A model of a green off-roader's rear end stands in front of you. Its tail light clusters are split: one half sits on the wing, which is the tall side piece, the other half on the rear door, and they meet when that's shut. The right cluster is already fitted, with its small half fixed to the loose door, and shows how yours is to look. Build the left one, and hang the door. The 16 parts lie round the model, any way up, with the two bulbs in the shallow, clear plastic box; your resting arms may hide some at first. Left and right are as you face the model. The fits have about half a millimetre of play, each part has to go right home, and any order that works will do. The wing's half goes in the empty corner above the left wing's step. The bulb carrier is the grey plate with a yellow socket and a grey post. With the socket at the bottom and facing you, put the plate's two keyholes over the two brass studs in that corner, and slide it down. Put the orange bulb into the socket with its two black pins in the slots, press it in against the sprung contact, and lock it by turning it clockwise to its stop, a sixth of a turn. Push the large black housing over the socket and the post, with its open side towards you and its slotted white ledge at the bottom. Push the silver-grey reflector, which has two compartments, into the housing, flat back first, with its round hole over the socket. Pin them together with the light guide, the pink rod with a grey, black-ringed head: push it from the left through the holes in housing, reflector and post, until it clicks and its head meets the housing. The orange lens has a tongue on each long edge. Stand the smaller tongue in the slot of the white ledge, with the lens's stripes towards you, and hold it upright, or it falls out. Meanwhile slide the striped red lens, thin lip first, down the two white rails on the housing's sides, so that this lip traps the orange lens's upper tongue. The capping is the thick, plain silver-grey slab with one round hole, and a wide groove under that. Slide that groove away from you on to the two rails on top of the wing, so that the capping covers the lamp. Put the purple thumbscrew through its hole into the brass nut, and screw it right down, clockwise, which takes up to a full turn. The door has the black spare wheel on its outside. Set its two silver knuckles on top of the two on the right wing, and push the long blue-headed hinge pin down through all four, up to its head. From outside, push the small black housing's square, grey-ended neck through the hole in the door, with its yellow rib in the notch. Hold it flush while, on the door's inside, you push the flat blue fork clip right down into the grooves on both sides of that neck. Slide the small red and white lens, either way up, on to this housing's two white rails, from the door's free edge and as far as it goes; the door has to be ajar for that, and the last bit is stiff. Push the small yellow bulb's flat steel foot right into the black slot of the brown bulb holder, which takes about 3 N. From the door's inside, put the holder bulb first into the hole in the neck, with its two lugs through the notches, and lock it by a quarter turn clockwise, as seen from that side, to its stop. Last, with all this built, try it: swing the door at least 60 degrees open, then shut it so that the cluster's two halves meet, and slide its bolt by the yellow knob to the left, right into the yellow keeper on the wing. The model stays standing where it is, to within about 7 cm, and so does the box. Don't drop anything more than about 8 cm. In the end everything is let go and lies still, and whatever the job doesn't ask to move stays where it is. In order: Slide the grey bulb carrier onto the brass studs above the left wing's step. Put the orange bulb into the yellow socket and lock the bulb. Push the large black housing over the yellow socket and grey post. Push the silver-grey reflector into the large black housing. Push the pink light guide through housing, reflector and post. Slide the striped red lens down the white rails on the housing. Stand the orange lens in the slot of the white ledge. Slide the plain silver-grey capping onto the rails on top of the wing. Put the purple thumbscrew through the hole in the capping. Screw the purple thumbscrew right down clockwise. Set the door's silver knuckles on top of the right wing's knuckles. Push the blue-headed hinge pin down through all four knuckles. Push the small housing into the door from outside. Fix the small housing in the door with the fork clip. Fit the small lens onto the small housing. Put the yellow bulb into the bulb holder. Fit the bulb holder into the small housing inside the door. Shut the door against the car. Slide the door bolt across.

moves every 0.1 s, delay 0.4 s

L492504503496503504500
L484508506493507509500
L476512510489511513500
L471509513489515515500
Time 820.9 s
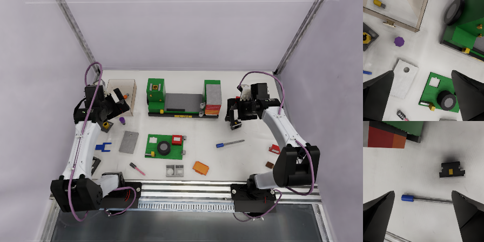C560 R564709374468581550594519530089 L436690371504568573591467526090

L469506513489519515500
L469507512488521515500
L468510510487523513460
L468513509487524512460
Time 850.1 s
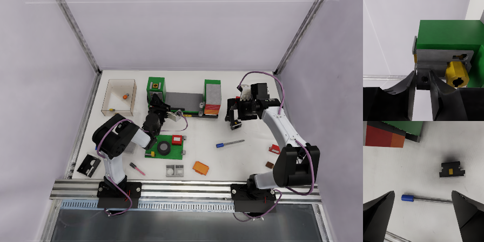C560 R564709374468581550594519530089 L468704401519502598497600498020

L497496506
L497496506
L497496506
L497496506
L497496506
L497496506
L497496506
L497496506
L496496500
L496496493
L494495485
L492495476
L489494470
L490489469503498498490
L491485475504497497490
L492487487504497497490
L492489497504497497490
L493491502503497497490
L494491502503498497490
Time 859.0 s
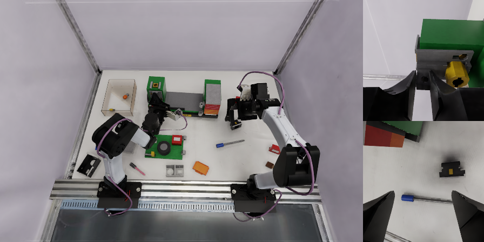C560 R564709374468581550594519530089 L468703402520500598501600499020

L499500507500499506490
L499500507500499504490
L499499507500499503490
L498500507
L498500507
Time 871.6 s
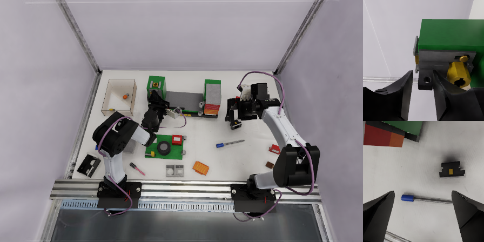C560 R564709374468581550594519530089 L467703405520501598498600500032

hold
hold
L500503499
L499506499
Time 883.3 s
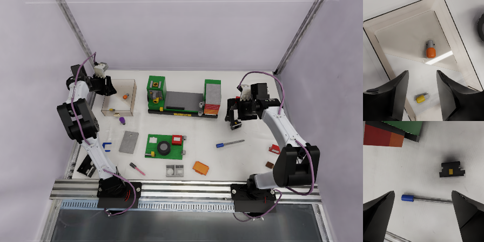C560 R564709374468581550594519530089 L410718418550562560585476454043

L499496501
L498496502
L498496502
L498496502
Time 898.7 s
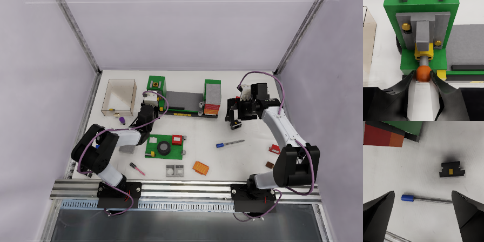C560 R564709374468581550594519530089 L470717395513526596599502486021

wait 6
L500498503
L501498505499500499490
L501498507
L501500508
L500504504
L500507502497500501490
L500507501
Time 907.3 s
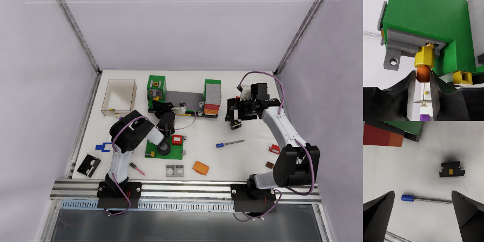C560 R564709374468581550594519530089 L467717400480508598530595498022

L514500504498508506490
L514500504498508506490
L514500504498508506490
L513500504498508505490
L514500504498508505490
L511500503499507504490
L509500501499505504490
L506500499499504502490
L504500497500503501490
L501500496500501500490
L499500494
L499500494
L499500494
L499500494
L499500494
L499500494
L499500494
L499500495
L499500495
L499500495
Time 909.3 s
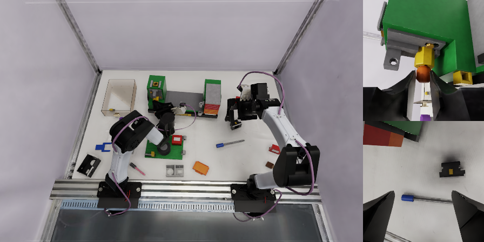C560 R564709374468581550594519530089 L467717400481508598530595498022

L499500495
L499500495
L499500495
L499500495
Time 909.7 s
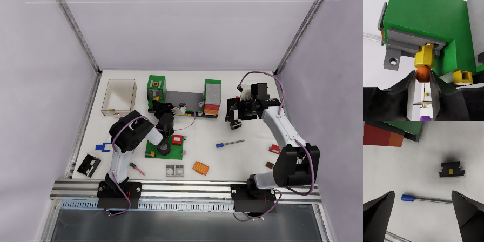C560 R564709374468581550594519530089 L467717400482508598530595498022

L499500495
L499500495
L499500498
L499499501500500500490
L499499501500500500515
L499499500500500500515
L499499500500500500514
L498501500
L496504500
L496504500
L496504500
L499503498
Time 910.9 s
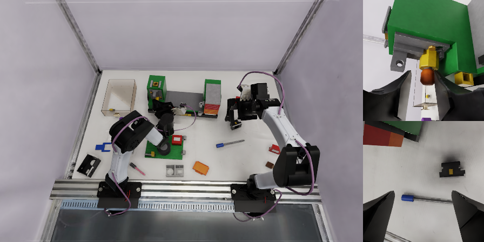C560 R564709374468581550594519530089 L468716400484506599529596499036

L502502496497498502500
L505501494498498501500
L508501493
L507501493
L503502495498497501500
L501502495498497500500
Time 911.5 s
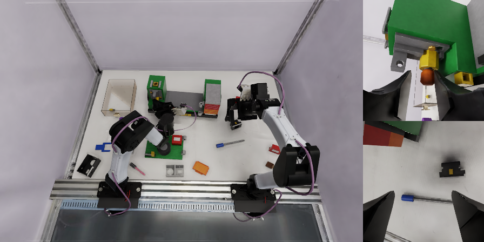C560 R564709374468581550594519530089 L469716400485507599529596498036

L501501495499497499500
L503501493499497499500
L502503494499497499500
L500504496499497499500
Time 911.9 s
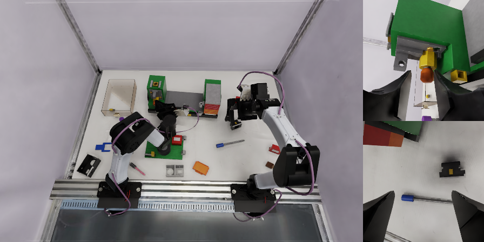C560 R564709374468581550594519530089 L472715398486507599529596497036

L497504498499497499500
L496504499499497499500
L496504499499497500500
L496504499499497500500
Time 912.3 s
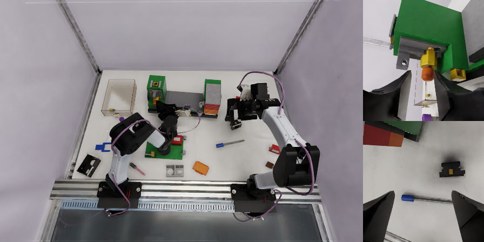C560 R564709374468581550594519530089 L473714396486506599529596498036

L497504499499497500500
L498504499
L499503500
L500503500
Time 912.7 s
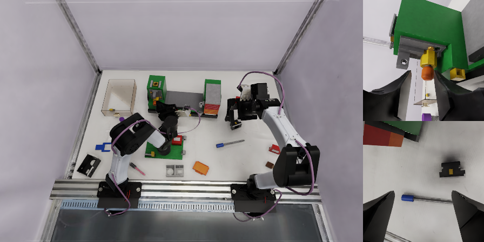C560 R564709374468581550594519530089 L473714396486506599529596498036

L501502501
L501501501
L502501501
L502501501
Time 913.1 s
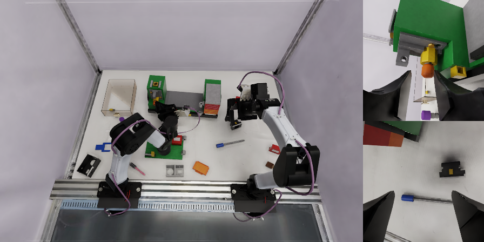C560 R564709374468581550594519530089 L472715395483507598530595498036

L502500501
hold
hold
hold
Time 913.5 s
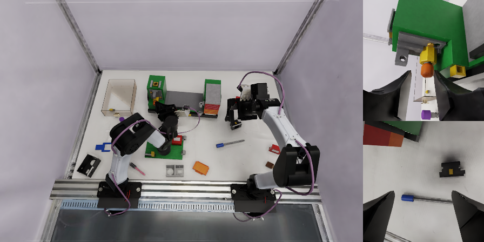C560 R564709374468581550594519530089 L472715395483507598530595498036

hold
L509499494
L517496488499500500500
L516486484498497498500
L508478484497495497500
L484469491497490495500
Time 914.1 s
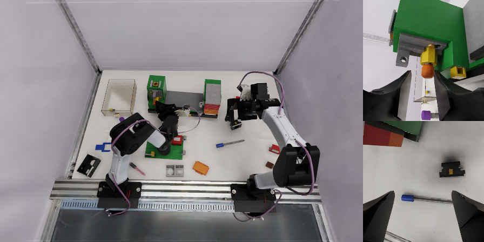C560 R564709374468581550594519530089 L473715395483507598530595498036

L464463498498487493500
L453468502498487492490
L446477505496487494490
L451486504496489496492
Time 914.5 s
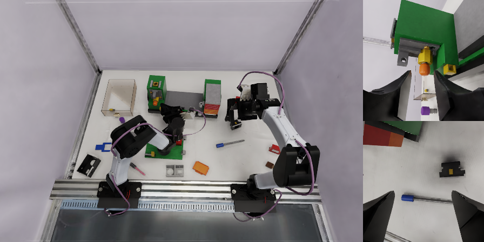C560 R564709374468581550594519530089 L479711391483510598530595496036

L454491500495491496500
L455494499495493496500
L453495498495493495500
L450496495495493494500
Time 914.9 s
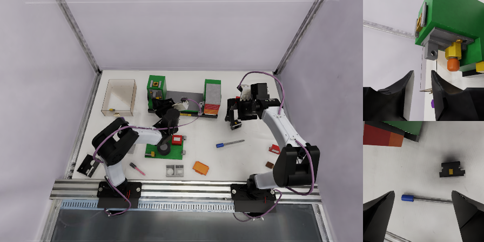C560 R564709374468581550594519530089 L468702392473512596538593499027

L449500492494493494500
L450503490494494495500
L464506492495496496500
L464508489495496496500
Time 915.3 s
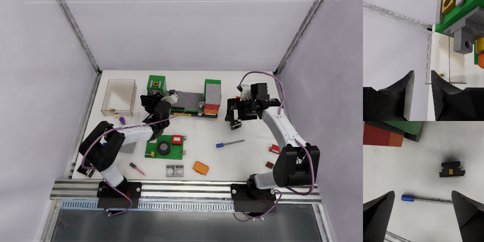C560 R564709374468581550594519530089 L453696393463515592544590502026

L463509487494495495500
L454508484494494494500
L462505487496494495500
L465507484496495494500
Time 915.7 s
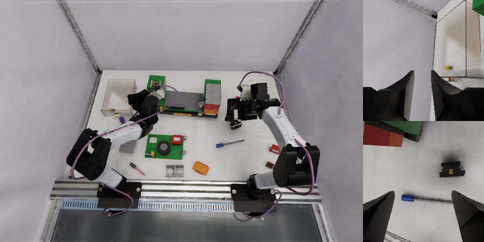C560 R564709374468581550594519530089 L442694391458519589548588504026

L466511482495495494500
L458512478494493492500
L464509482496494494500
L467510479496494493500
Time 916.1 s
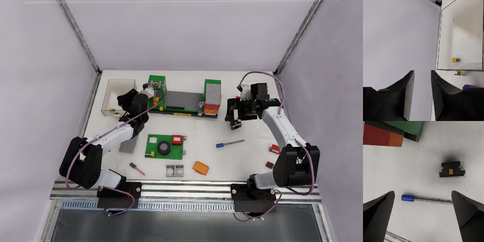C560 R564709374468581550594519530089 L431693388453523585552585505026

L469515477495494492500
L463517472494492491500
L469514477496493493500
L471514474496493492500
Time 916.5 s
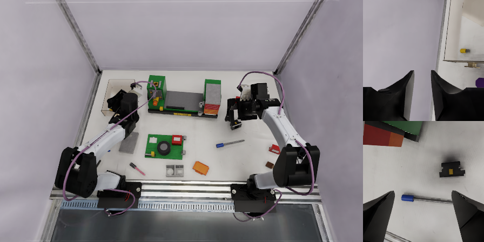C560 R564709374468581550594519530089 L419693384448528580557581509026

L473517472495493491500
L467518467495491489500
L473516472496492491500
L477518471496492490500
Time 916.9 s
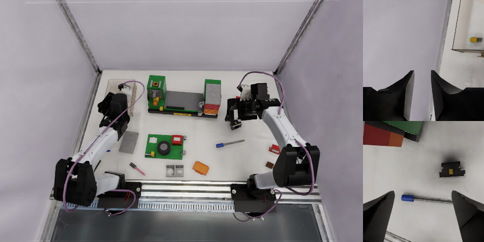C560 R564709374468581550594519530089 L411693378444533576562578512026

L478521468496492489500
L473522462496490488500
L471521456497487487500
L476521455498487485500
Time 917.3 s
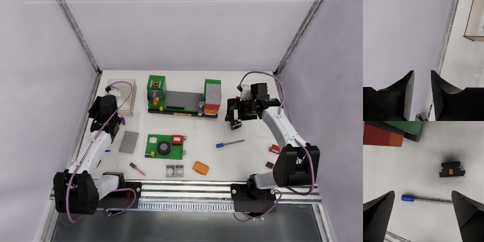C560 R564709374468581550594519530089 L402694371440538570567572518026

L482522460497489486500
L484524458497489484500
L486525457498488484500
L490523462499490485500
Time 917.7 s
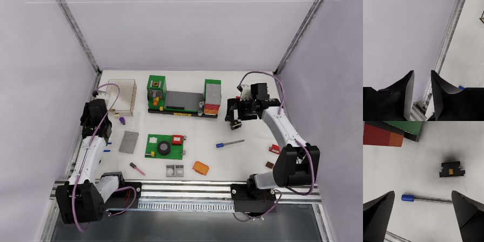C560 R564709374468581550594519530089 L394696360436545562571564527026

L494522460500488484500
L496523459501487483500
L499521467500489485500
L501520465502488485500
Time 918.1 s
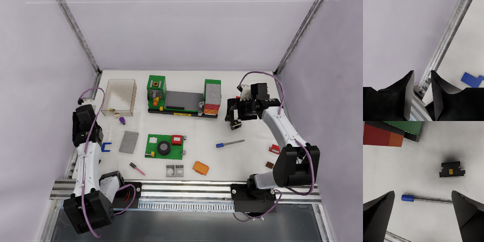C560 R564709374468581550594519530089 L388698348433553553574555539026

L504519464503487484500
L505518459505484482500
L506517455506481481500
L512517460508482481500
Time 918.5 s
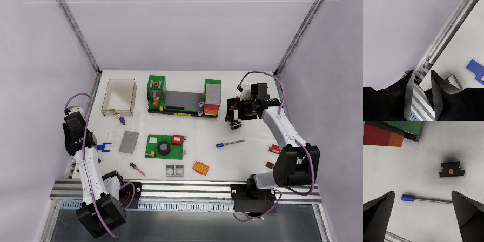C560 R564709374468581550594519530089 L386701338433559545574546549026

L516516464509483481500
L520513468511483483500
L522513471513482484500
L524513475514483486500
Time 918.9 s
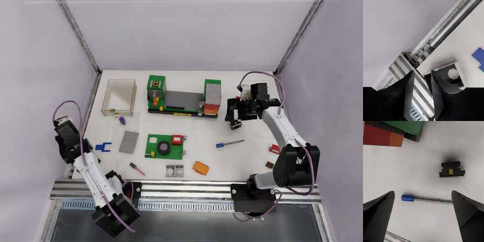C560 R564709374468581550594519530089 L386703326434566536569533565026

L524514479514483487500
L519515488511489489500
L516520493510492493500
L513524496510493496500
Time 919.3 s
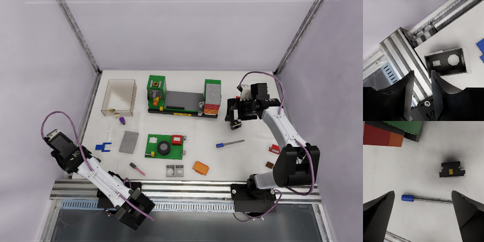C560 R564709374468581550594519530089 L390705316437571530557517581026

L511524497509495497500
L505520500506497498500
L500516503504499498500
L497518506502501496500
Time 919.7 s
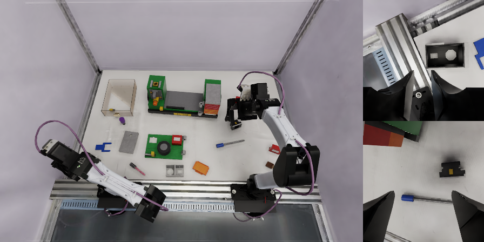C560 R564709374468581550594519530089 L395707312435571529544503590026

L495517506501501497500
L493515506
L493515506
L494513505
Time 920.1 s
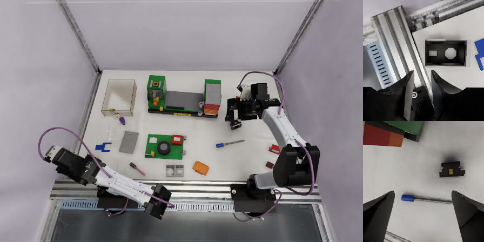C560 R564709374468581550594519530089 L396710311433569529540499592026

L495510504
L496507504
L497507504
L498507503
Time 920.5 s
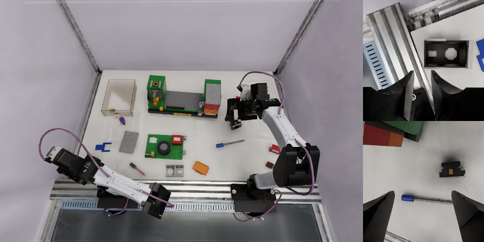C560 R564709374468581550594519530089 L395713311435570529540499592026

L498508503
L499507503
L499504502
hold
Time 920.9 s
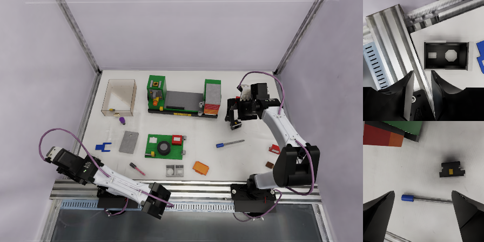C560 R564709374468581550594519530089 L395713312434569529540499592026

hold
hold
hold
hold
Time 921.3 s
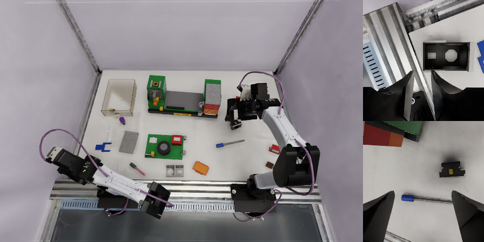C560 R564709374468581550594519530089 L394715312435570530540498591026

hold
L495512502
L490522504
L488527504
L486522504
L484513505501499503500
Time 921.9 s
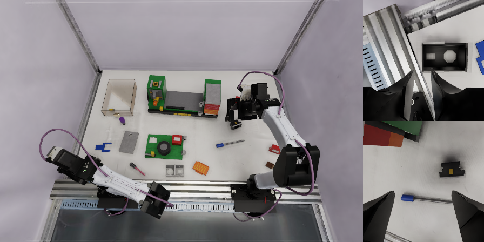C560 R564709374468581550594519530089 L394715313435570531541497591026

L485508506501500504500
L487507505501500504500
L489505504501499504500
L490504503501499503500
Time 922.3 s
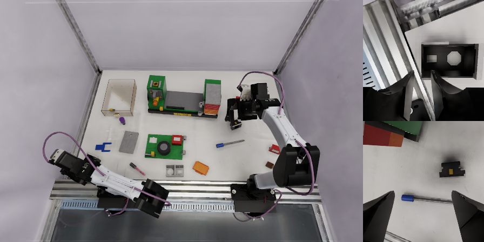C560 R564709374468581550594519530089 L392725313438572530541497591026

L491504502
L492505502
L493506501
L494503501
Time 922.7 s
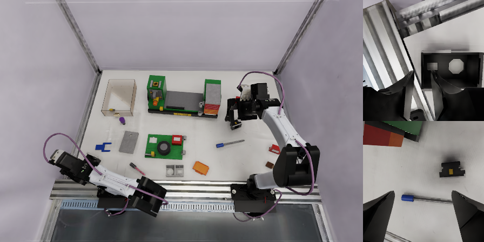C560 R564709374468581550594519530089 L390728315437571530541497591026

L495500501
L496498501
L497498500
L498499499
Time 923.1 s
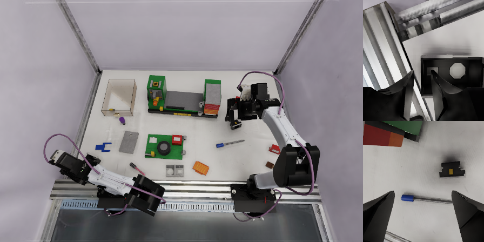C560 R564709374468581550594519530089 L388730315437571530541497591026

hold
hold
hold
L500500499500499500474
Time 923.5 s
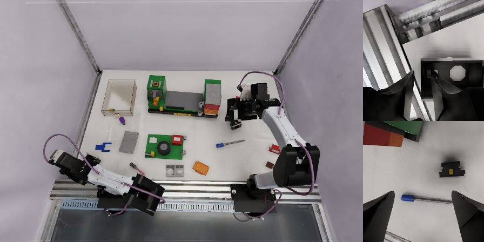C560 R564709374468581550594519530089 L387730315436570531541497591026

L500500499500499500474
L500500500500500500483
hold
hold
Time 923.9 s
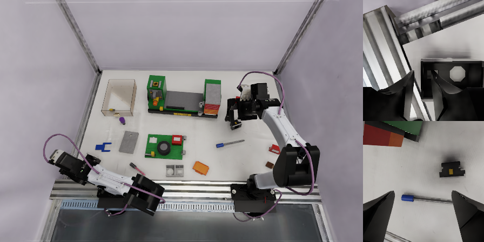C560 R564709374468581550594519530089 L387730315436570531541497591022

hold
hold
hold
hold
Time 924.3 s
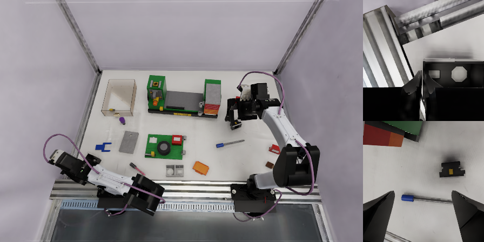C560 R564709374468581550594519530089 L387730315436570531541497591003

hold
L500493502499502501498
L500486504499504502498
L501477512498511504498
L502469519497518506498
L503466526497523508498
L504467529497526510498
L507472529497528510498
L508474529496528510498
L508472530497529512498
L509470531498529513498
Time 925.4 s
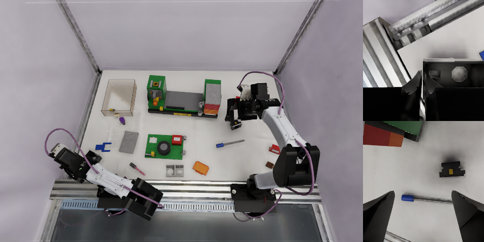C560 R564709374468581550594519530089 L388725319438569538553501585003

L510471531499529513498
L511470531500529514498
L512470531501529515498
L513469532502529516498
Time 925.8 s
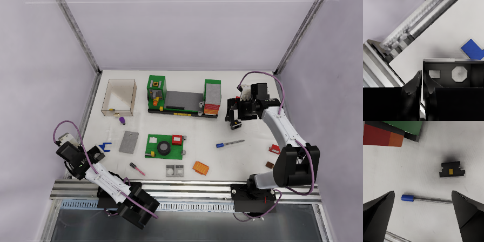C560 R564709374468581550594519530089 L391720327446566551574510566003

L514468532503529516497
L514466533504529517497
L515466533505528517497
L516466533505528518497
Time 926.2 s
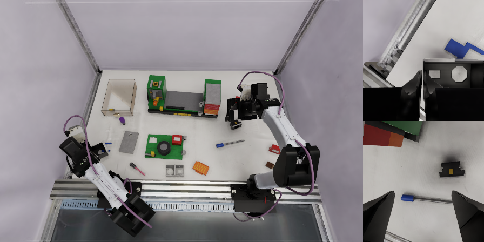C560 R564709374468581550594519530089 L394718332454564561586517548003

L518466532506528518497
L519466531507528518497
L521466530508528518497
L522467530509528518497
